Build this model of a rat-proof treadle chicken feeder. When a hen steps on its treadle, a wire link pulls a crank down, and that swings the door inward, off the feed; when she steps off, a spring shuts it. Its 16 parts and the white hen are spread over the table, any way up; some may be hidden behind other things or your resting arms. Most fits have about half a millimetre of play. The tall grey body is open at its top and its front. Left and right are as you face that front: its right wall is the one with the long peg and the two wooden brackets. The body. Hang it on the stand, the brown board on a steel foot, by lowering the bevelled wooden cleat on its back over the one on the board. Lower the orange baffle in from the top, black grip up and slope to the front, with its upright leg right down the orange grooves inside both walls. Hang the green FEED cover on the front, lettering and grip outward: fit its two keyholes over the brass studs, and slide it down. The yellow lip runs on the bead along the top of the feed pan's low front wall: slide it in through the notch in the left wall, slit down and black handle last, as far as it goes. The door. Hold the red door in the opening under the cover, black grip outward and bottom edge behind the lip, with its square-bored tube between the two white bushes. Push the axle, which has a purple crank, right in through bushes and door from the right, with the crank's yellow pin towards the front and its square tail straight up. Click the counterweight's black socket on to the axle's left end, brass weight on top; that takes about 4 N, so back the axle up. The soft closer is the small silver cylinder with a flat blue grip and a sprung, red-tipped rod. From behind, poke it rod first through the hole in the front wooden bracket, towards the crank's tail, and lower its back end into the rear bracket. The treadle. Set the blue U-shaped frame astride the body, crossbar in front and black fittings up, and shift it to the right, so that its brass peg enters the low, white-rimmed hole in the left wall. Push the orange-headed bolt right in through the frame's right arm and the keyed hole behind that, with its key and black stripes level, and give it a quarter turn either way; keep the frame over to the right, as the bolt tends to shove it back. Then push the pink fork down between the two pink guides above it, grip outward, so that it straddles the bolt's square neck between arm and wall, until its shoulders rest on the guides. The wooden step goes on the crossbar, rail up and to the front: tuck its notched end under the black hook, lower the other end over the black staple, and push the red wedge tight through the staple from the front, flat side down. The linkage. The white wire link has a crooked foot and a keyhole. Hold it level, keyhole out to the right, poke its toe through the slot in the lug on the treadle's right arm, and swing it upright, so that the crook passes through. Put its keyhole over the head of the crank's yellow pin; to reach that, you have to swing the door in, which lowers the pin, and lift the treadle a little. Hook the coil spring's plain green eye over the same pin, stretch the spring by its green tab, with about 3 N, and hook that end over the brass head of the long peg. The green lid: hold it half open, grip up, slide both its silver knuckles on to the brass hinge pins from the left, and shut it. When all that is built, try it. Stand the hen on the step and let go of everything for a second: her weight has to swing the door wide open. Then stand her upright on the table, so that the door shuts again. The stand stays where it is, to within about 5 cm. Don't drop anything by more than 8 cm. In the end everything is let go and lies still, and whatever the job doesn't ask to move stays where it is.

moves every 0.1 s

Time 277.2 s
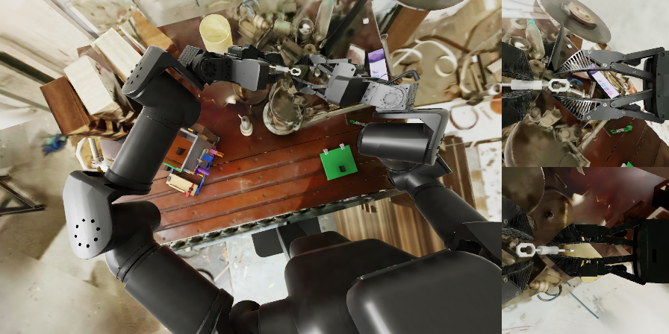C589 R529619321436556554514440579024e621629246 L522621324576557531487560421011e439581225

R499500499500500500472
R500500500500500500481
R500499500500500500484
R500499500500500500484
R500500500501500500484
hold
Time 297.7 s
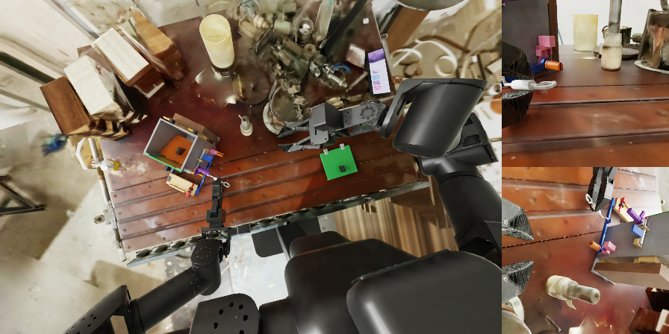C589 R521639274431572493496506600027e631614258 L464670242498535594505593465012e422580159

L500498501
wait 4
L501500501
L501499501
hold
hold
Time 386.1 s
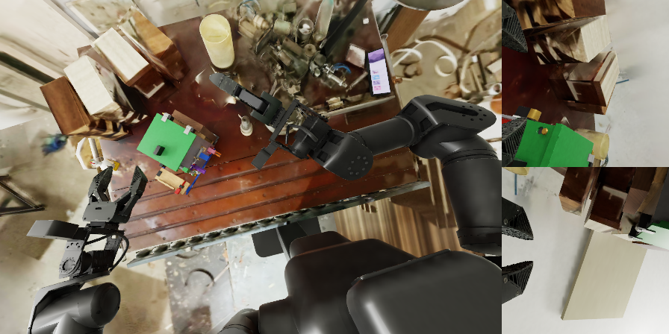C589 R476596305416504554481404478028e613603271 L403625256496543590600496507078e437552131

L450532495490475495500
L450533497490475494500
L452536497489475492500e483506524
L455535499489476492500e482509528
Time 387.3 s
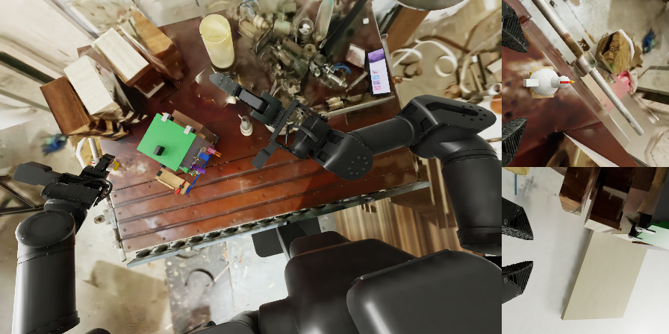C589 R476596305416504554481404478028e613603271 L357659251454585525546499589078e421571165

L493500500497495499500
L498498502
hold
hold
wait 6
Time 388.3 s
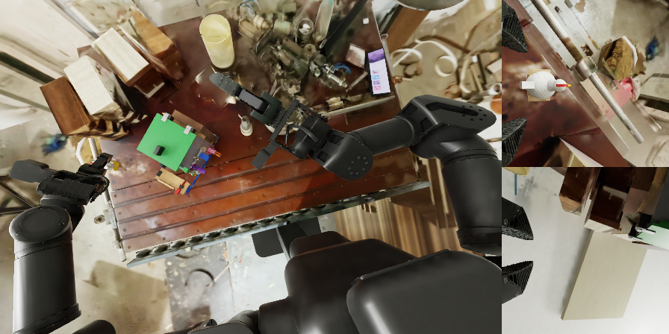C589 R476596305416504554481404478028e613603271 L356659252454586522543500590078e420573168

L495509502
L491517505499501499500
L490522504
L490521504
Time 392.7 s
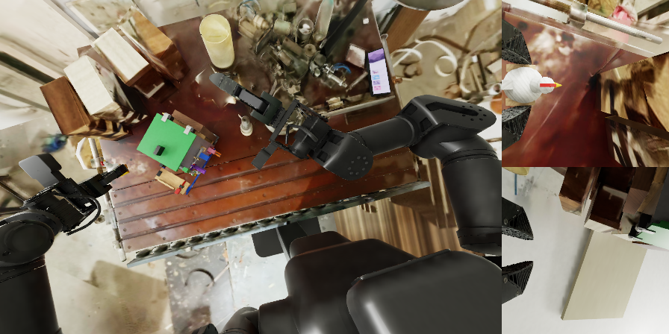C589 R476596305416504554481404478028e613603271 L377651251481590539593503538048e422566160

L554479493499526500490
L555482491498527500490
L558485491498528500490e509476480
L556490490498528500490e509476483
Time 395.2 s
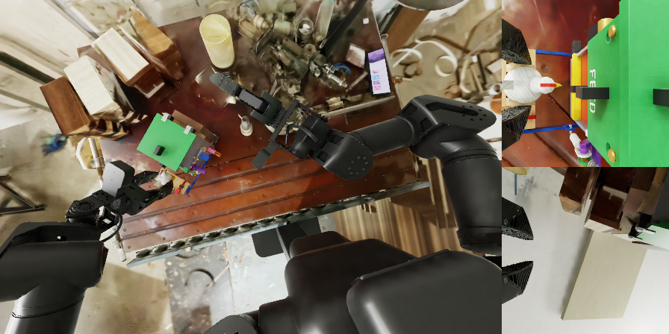C589 R476596305416504554481404478028e613603271 L422648243518593532587501450048e427554148

L499517499
L500520496501499498490
L500517495503499497490
L498515494504499497490
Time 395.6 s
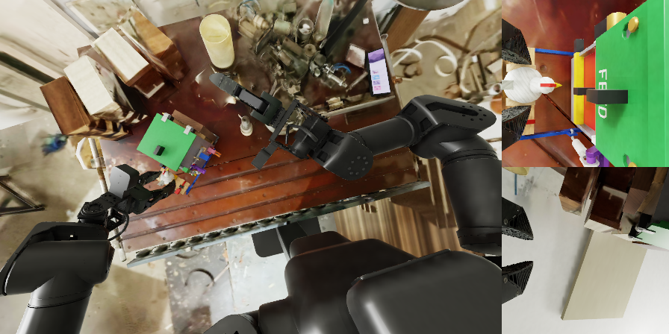C589 R476596305416504554481404478028e613603271 L422654243520591536587501450048e427555148

L498514494505499496490
L498514493505500496490
L497514493505500496490
L497514494505499496490
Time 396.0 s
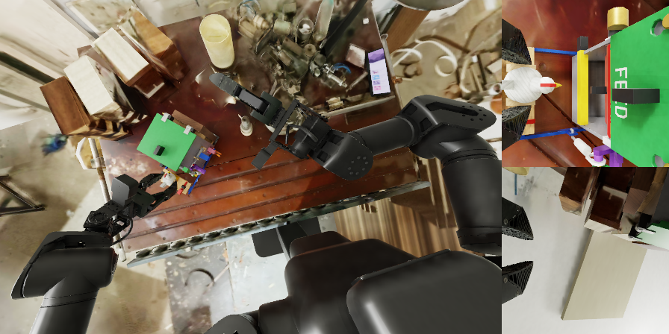C589 R476596305416504554481404478028e613603271 L421659242525586544587501450048e428555146

L498514495505499496490
L498512496505499496490
L498511496504499497490
L499509497503500498490
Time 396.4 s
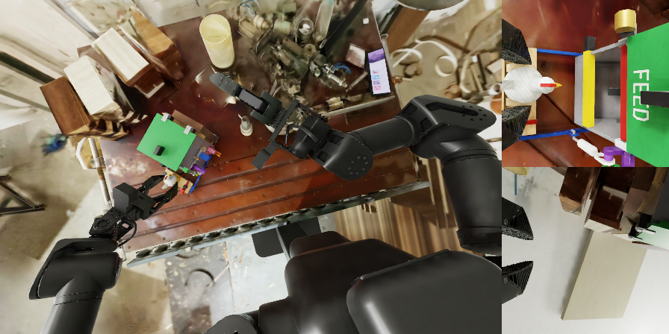C589 R476596305416504554481404478028e613603271 L421663241528582550587500451048e428556145

L500507498502500498490
L501504499
L501502500
hold
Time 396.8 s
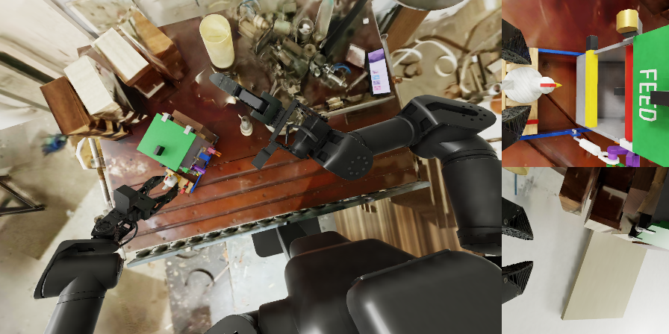C589 R476596305416504554481404478028e613603271 L420664240529581551587500451048e428557145

hold
L501501500500500500514
L501501500500500500508
L501501500500500500506
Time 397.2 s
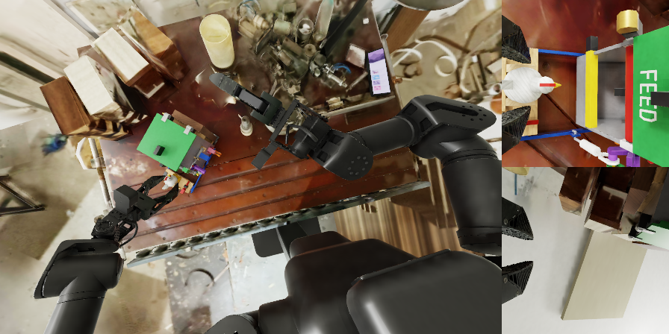C589 R476596305416504554481404478028e613603271 L420664240529581552587500451054e428557145

hold
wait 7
L498493496
L495486492
L493483491
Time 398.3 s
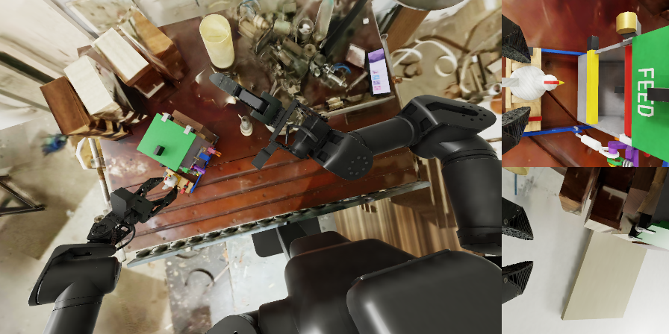C589 R476596305416504554481404478028e613603271 L420661238529581551587500451055e429555143

L494484492
L497490496
L498496499
hold
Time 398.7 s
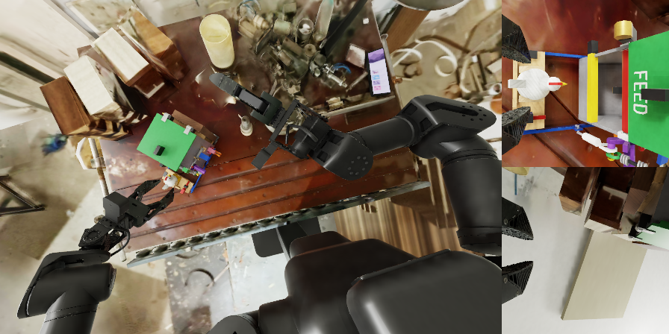C589 R476596305416504554481404478028e613603271 L418659237529581551587501451055e430553141

hold
hold
hold
hold
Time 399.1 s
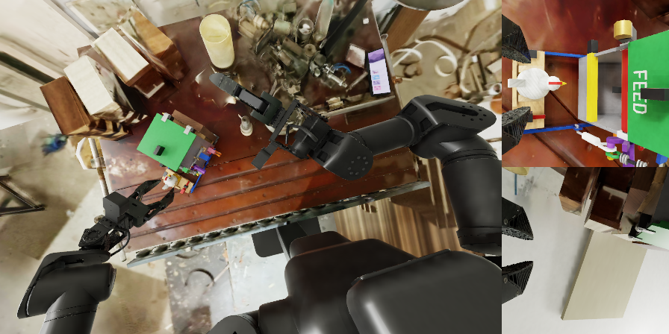C589 R476596305416504554481404478028e613603271 L419658237529581551587500451055e430553141

hold
hold
hold
hold
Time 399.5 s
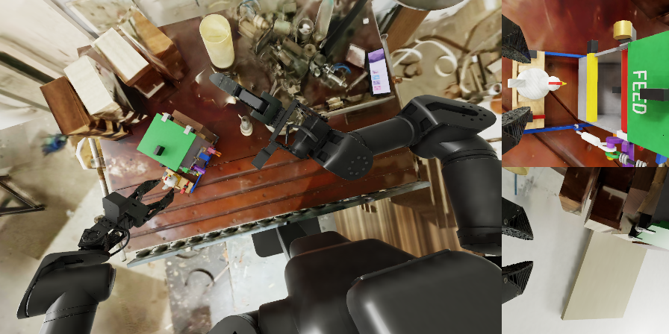C589 R476596305416504554481404478028e613603271 L419658237529581552587500451055e430553141

hold
hold
hold
L502506504500500499508
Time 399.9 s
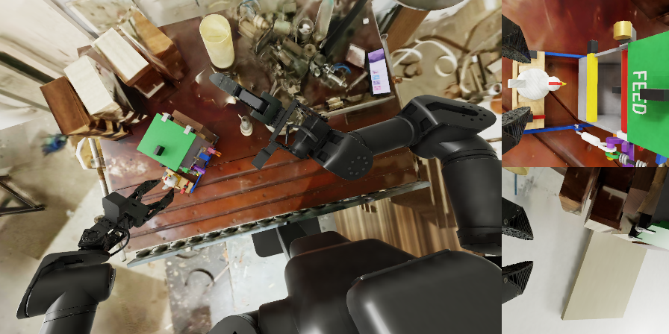C589 R476596305416504554481404478028e613603271 L418658237529581552587500451055e430554142

L503513508500500498508
L505515508500500499507
L504513505
L504509503
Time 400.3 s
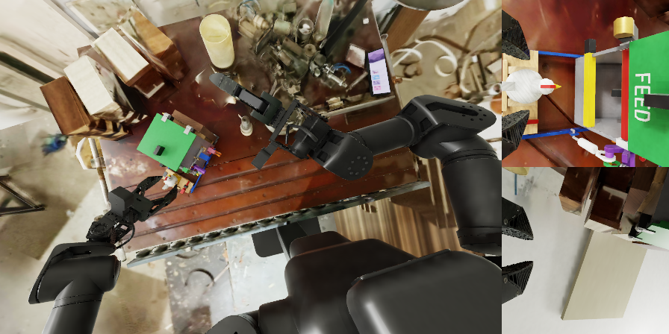C589 R476596305416504554481404478028e613603271 L420662240530580552587500451062e428556144

L503508501
L501506499
L500504498
L500503498
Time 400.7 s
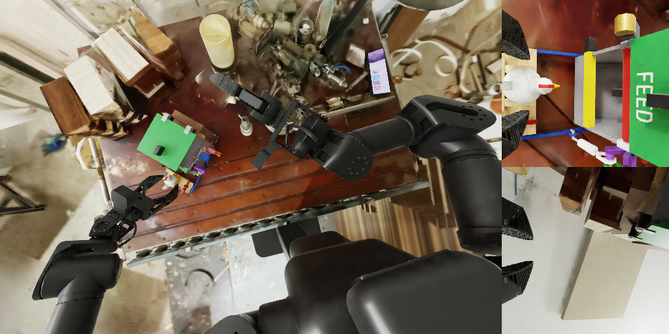C589 R476596305416504554481404478028e613603271 L420664241530580552587499451062e428557145

L501503499
L501503499
L501503499
L501503498
L500503498
L501502499
hold
L501502499
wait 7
L500500500500500500460
L500500500500500500460
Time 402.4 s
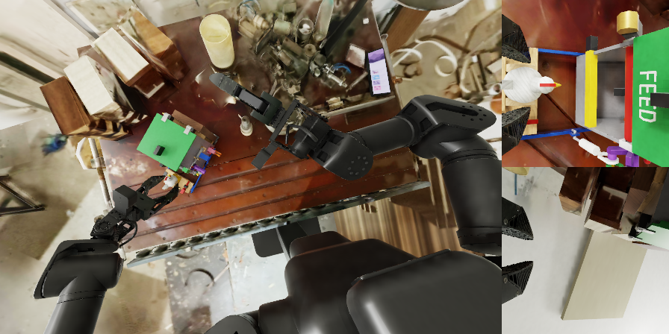C589 R476596305416504554481404478028e613603271 L420664240530580552587499451052e428557145

L500500500500500500460
L500500500500500500460
L500500500500500500460
L500500500500500500460
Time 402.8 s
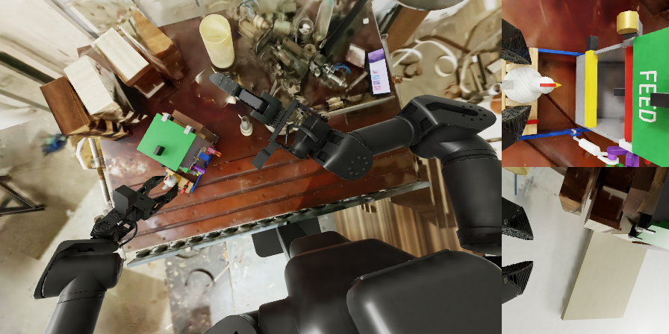C589 R476596305416504554481404478028e613603271 L420664240530580552587499451048e428557145

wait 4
L500496501497500502490
L501491501495501503490
L502484503493501505490
L503479506493501506490
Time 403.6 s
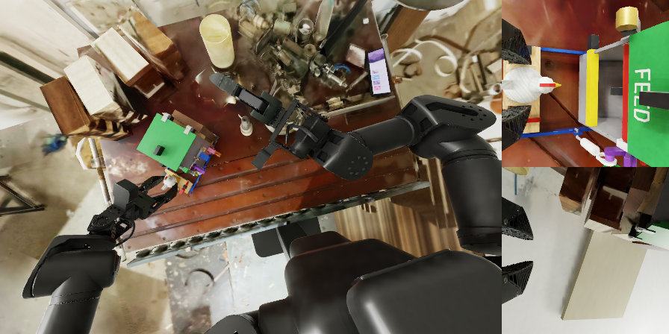C589 R476596305416504554481404478028e613603271 L421661240525586544587499451048e428555145

L504475509494501505490
L504474508494501504490
L500469504496499504490
L496465501497497504490
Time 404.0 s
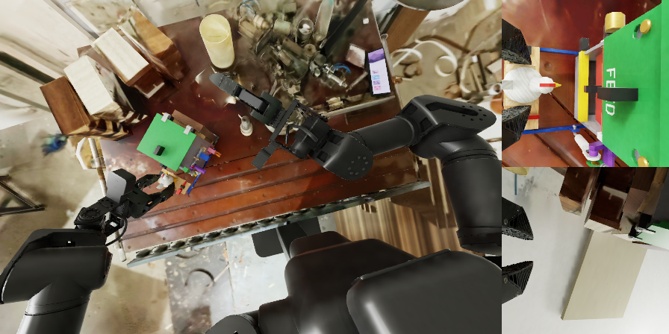C589 R476596305416504554481404478028e613603271 L421652240520591535588500452048e429553145

L477478484502494501490
L464492471508493497490
L454509454506492495490
L455515454505495494490
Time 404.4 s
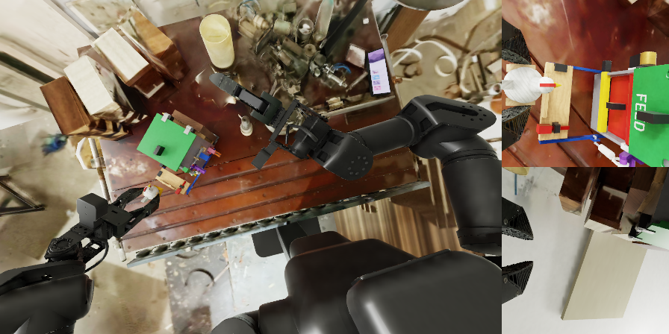C589 R476596305416504554481404478028e613603271 L408650228521587544591499458048e434549138

L458522457503499496490
L459527459502502499490e494511503
L471534471501505500490
L479541477499507502490
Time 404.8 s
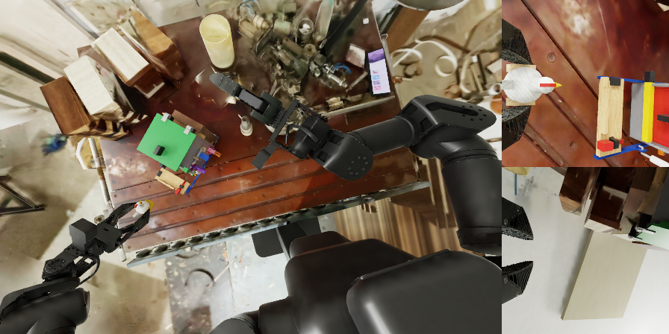C589 R476596305416504554481404478028e613603271 L395662214525586545588499453048e432554139

L491531489499505501490
L496519497
L498506502
L499501502
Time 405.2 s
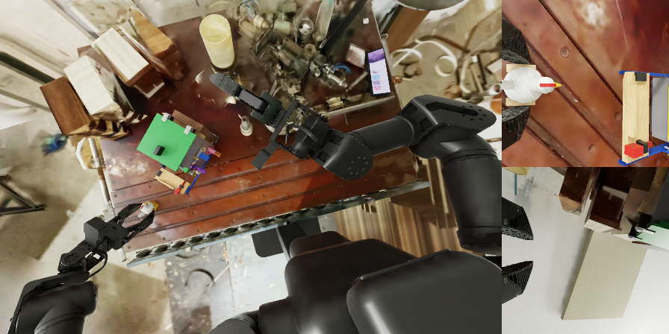C589 R476596305416504554481404478028e613603271 L394669212526586543587499451048e429559142

L498498502
L498497502
L498497502
L498498502
L498498502
L499498502
L499497503
L499497503
L499497502
L499497502
L498497502
L498498502
L498497502
L499497503
L499498503
L499497503
L498497502
L498497502
L499497503
L499497503
L499497503
L498497502
L498497502
L498498502
L499498502
L499498502
L499498502
L498500502
L498502502500500501490
L499504501
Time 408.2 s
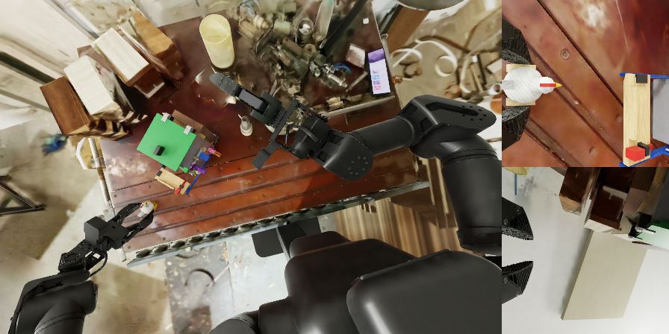C589 R476596305416504554481404478028e613603271 L393670212525587543587500451048e429559142

L500504501
L500503501
L500500500
L500500500
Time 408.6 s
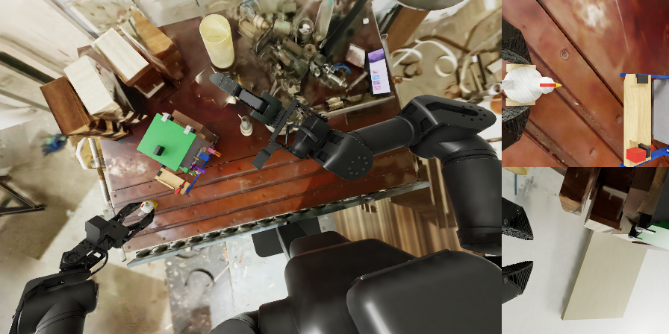C589 R476596305416504554481404478028e613603271 L393670213525587543587500450048e428559143

hold
hold
L500500500500500500520
L500500500500500500520
L500500500500500500518
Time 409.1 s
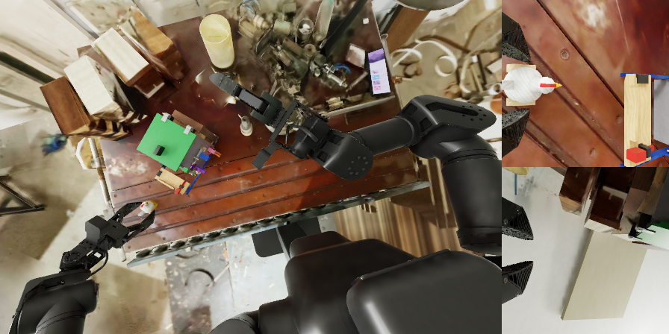C589 R476596305416504554481404478028e613603271 L393670213525587543587500451062e429559143

L500500500500500500508
hold
hold
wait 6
L498494497
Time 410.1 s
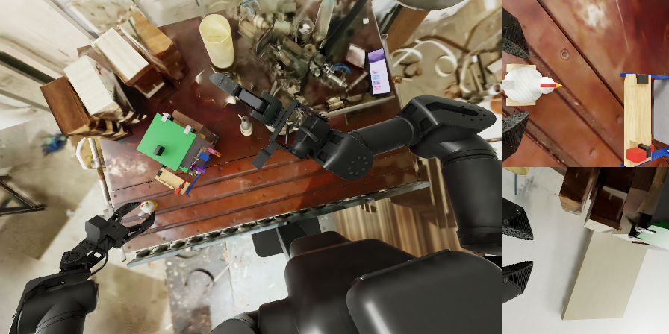C589 R476596305416504554481404478028e613603271 L393670212525587543587500450066e429559142

L496487494
L493479490
L492475489
L491473489
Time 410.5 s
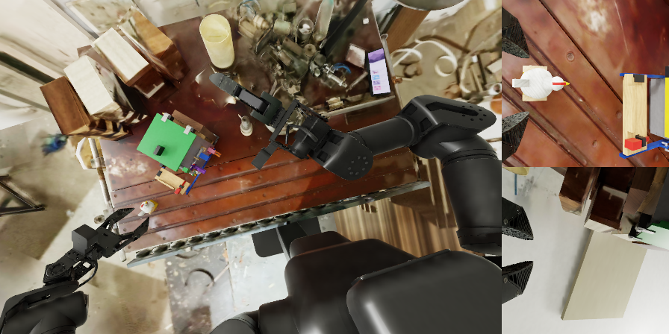C589 R476596305416504554481404478028e613603271 L391663208525587543587499450066e431556139

L492472490
L493477492
L494483494
L497491497
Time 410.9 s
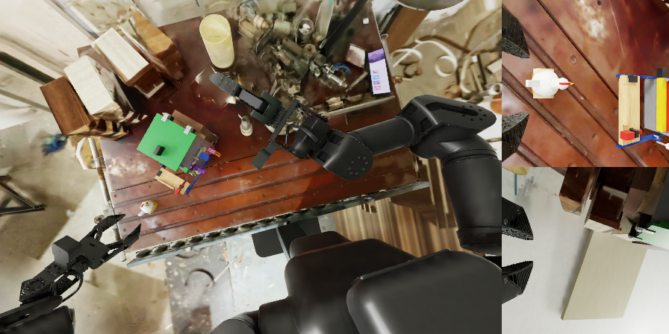C589 R476596305416504554481404478028e613603271 L389655204525587543587500450066e433553137

L498496500
L499498501
L499498501
L500498501
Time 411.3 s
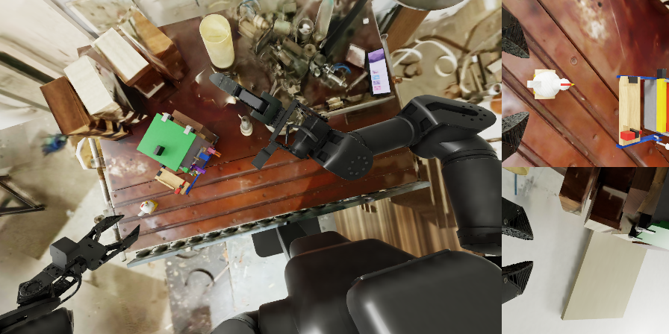C589 R476596305416504554481404478028e613603271 L389655204525587543587500450066e433553136

L500498501
L500498501
L499498501
L500498501
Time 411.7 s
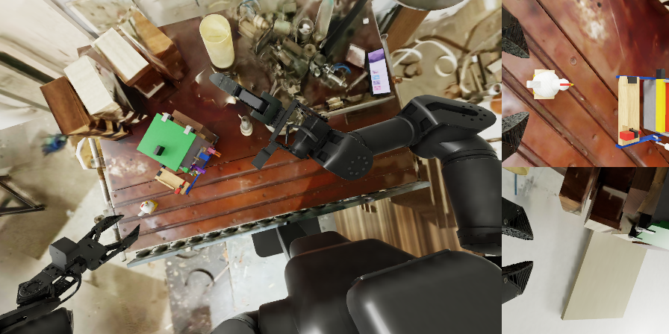C589 R476596305416504554481404478028e613603271 L389655204525587543587500450066e433552136

hold
hold
hold
hold
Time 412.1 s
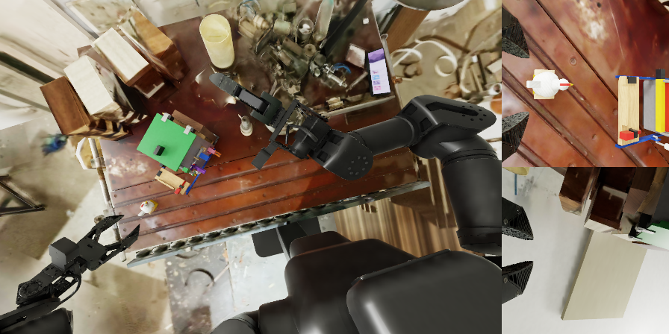C589 R476596305416504554481404478028e613603271 L389654204525587543587500451066e434552136

done
